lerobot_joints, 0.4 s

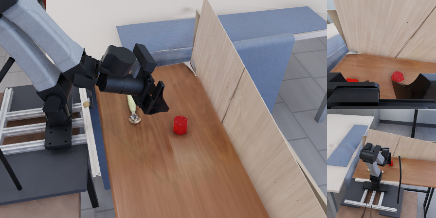R joints -11 67 8 31 -20 -10, 289 -5 70, 88 18 -44, 20 -98 0, 72. Camera 170 -684 705, 13 71 -70, 98 -19 0
{"j1.pos": -11.2, "j2.pos": 67.2, "j3.pos": 8.4, "j4.pos": 31.0, "j5.pos": -20.3, "j6.pos": -10.4, "grip.pos": 98}

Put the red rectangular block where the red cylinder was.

{"j1.pos": 12.5, "j2.pos": 61.5, "j3.pos": 14.6, "j4.pos": 12.5, "j5.pos": 4.4, "j6.pos": 3.0, "grip.pos": 97}
